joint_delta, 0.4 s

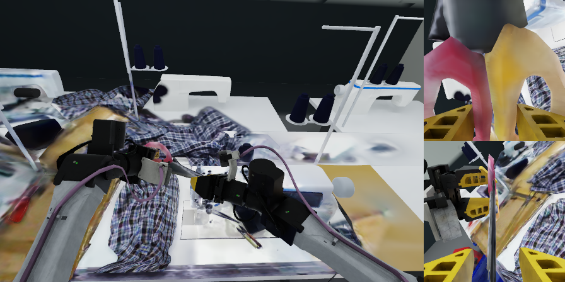R joints 39 64 59 -2 -22 34, 252 38 363, 47 88 -12, 67 -44 -60, 37. L joints -4 71 90 -57 19 101, 325 170 360, 71 -39 -59, -54 23 -81, 33. Camera -140 36 787, 80 -6 -60, -4 -100 4

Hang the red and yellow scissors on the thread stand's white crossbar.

R516532517545530505499 L500500500500499500467
